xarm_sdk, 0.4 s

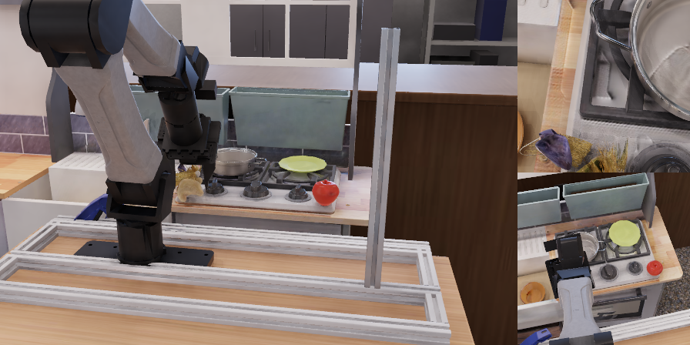R 233 -1 30, 58 7 -81, 11 -99 -1, 57. Camera -677 -299 379, 93 17 -33, 18 -98 0
arm.set_servo_cartesian([232.8, -0.7, 29.7, -179.6, -35.9, 5.9])
arm.set_gripper_position(653)

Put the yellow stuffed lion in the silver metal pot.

arm.set_servo_cartesian([234.7, 0.3, 25.4, -179.1, -35.9, 6.8])
arm.set_gripper_position(663)
